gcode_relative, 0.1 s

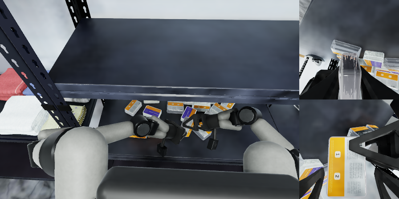R 377 -107 110, 20 75 -64, -37 66 66, 78. L 353 -77 83, 34 -64 -69, 70 66 -27, 29. Camera -33 41 783, 63 4 -78, 5 -100 -1

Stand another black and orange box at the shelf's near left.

T1 G91 G1 X0.5 Y-13.4 Z12.3 A0.0 B0.7 C-1.5 S78.5
T2 G91 G1 X-0.5 Y1.6 Z2.7 A-0.2 B0.9 C1.7 S0.0
